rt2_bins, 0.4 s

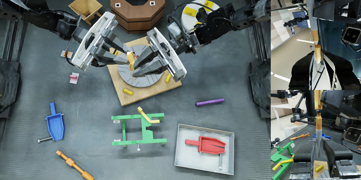R -4 -3 167, -51 86 2, 86 51 0, 11. L -4 14 246, -52 -85 8, 85 -51 12, 12. Camera -247 -8 722, 33 1 -94, 0 -100 0

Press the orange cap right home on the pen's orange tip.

0 127 128 130 129 127 129 255 128 128 127 136 134 128 255
